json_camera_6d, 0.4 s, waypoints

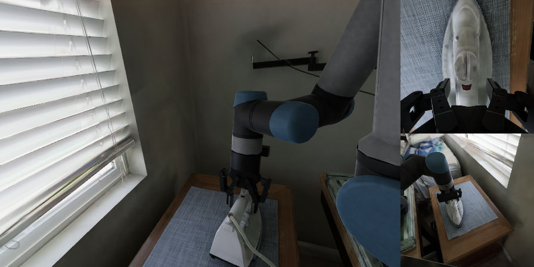R 113 195 529, -3 98 21, 87 13 -48, 54. Camera 500, -8 -92 -37
{"arm": {"position": [0.113, 0.195, 0.529], "rotation": [0.501, -0.168, 0.849, 0.865, 0.129, -0.485], "gripper": 0.054}}

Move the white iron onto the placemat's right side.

{"arm": {"position": [0.113, 0.195, 0.530], "rotation": [0.500, -0.169, 0.849, 0.866, 0.129, -0.484], "gripper": 0.014}}
